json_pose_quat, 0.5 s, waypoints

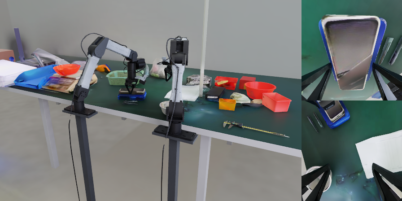R 411 -114 163, 5 36 -93, 99 -17 -1, 97. L 354 155 57, -1 1 -100, -94 -35 1, 97. Camera -938 -675 559, 83 44 -36, 46 -89 -1
{"right": {"position": [0.411, -0.114, 0.163], "rotation": [0.126, -0.751, -0.633, -0.137], "gripper": 0.097}, "left": {"position": [0.354, 0.155, 0.057], "rotation": [0.002, -0.820, 0.572, 0.008], "gripper": 0.097}}

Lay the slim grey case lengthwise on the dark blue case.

{"right": {"rotation": [0.125, -0.751, -0.634, -0.137], "gripper": 0.098}, "left": {"position": [0.357, 0.154, 0.093], "rotation": [0.003, -0.821, 0.571, -0.001], "gripper": 0.098}}
